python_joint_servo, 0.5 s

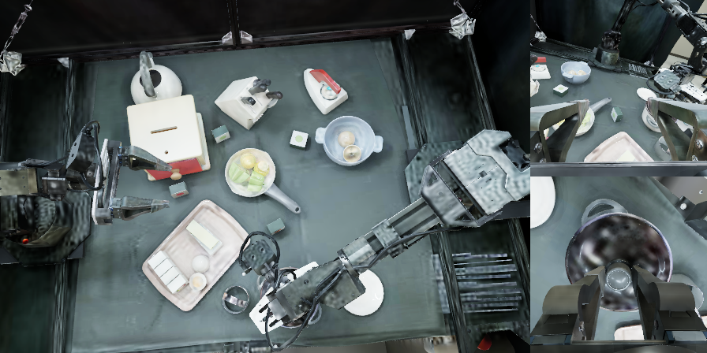R joints 27 23 -6 0 73 86, -218 -69 86, 0 -3 -100, -53 85 -3, 25. L joints 7 -42 66 40 -18 -52, -2 143 236, -8 -98 -19, -96 3 27, 66. Camera -191 -25 909, 27 -2 -96, -9 -100 -1
right.servo_j([0.478, 0.406, -0.102, 0.006, 1.277, 1.504])
right.gripper.move(0.025)
left.servo_j([0.115, -0.727, 1.160, 0.706, -0.309, -0.914])
left.gripper.move(0.066)

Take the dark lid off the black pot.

right.servo_j([0.480, 0.387, -0.129, 0.007, 1.325, 1.506])
right.gripper.move(0.000)
